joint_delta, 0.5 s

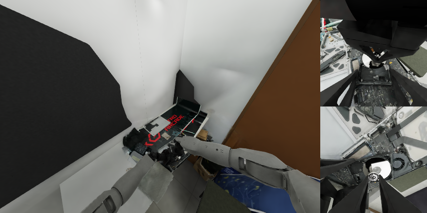R joints -56 -29 92 71 -133 -39 -56, 583 -90 50, 0 0 -100, 4 -100 0, 23. L joints 23 20 -49 -62 14 -2 39, 581 -50 34, 25 -85 -47, -96 -27 -1, 70. Torso joints -157. Base. Camera 154 60 870, 83 0 -55, 0 -100 0

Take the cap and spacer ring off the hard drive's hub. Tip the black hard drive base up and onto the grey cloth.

R499500500500499500496496 L500500500500500500500480
